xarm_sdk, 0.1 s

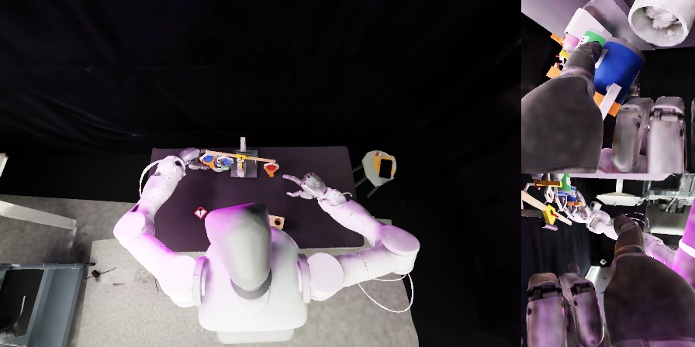R 384 -169 242, 27 81 -52, -67 -22 -71, 77, tips -52 -56 196, -50 -150 200, -24 -81 96, -2 -80 90, 17 -88 80. L 554 226 137, -3 -64 -77, 100 -4 -1, 46, tips -46 70 188, -47 134 195, -24 86 93, -4 87 86, 15 92 76. Camera 41 -14 1267, 36 -2 -93, -3 -100 2
right.set_servo_cartesian([383.7, -168.8, 242.2, -126.0, 28.8, -38.0])
right.set_gripper_position(699)
right.move_thumb(-52.3, -55.9, 195.8)
right.move_index(-50.3, -149.6, 200.1)
right.move_middle(-23.6, -80.9, 96.2)
right.move_ring(-1.9, -80.3, 89.6)
right.move_little(17.0, -87.6, 80.4)
left.set_servo_cartesian([553.7, 226.3, 137.2, -179.6, 39.5, 87.9])
left.set_gripper_position(416)
left.move_thumb(-46.0, 70.1, 188.4)
left.move_index(-46.8, 134.3, 194.6)
left.move_middle(-24.1, 86.5, 93.2)
left.move_ring(-4.5, 86.7, 86.0)
left.move_little(14.6, 91.8, 75.9)

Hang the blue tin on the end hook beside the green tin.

right.set_servo_cartesian([383.8, -168.8, 242.4, -126.1, 28.8, -38.0])
right.set_gripper_position(717)
right.move_thumb(-52.4, -56.0, 195.8)
right.move_index(-50.1, -149.2, 200.2)
right.move_middle(-23.6, -80.8, 96.2)
right.move_ring(-1.9, -80.4, 89.5)
right.move_little(17.0, -87.7, 80.3)
left.set_servo_cartesian([554.0, 225.4, 120.3, -179.7, 39.6, 87.7])
left.set_gripper_position(0)
left.move_thumb(-46.2, 69.8, 188.5)
left.move_index(-46.6, 134.0, 194.6)
left.move_ring(-4.4, 86.6, 86.1)
